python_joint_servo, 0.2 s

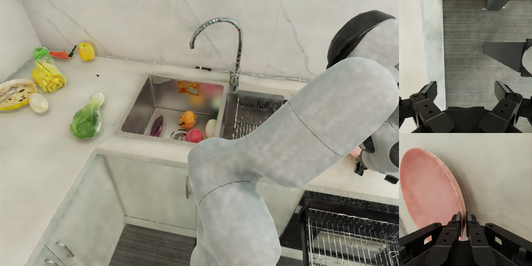R joints -152 38 19 -115 103 168 -81, -441 -700 236, -13 -60 -79, 38 70 -60, 7. L joints 0 -40 0 -153 -1 112 44, 329 249 542, -1 -1 -100, -100 -2 1, 85. Camera 4 -4 1006, 13 -67 -73, -98 -20 1
right.servo_j([-2.653, 0.671, 0.325, -2.001, 1.804, 2.939, -1.411])
right.gripper.move(0.007)
left.servo_j([0.002, -0.700, 0.000, -2.664, -0.010, 1.948, 0.772])
left.gripper.move(0.085)

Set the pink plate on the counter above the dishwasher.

right.servo_j([-2.572, 0.677, 0.245, -1.988, 1.820, 2.912, -1.393])
right.gripper.move(0.000)
